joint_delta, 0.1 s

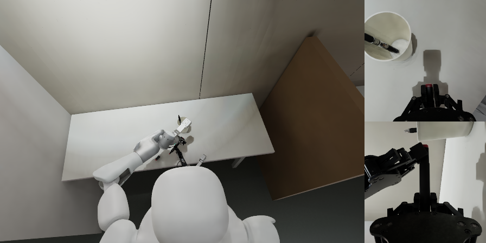R joints 3 -2 -30 -70 92 -9 22, 484 35 95, 93 38 1, 1 1 -100, 15. L joints -72 18 88 -73 -85 48 15, 539 -6 107, 38 -35 -86, -69 -72 -1, 13. Camera 47 24 1247, 48 -3 -88, -8 -100 0

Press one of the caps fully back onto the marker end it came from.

R500501504500501497497485 L497486503520502504488487
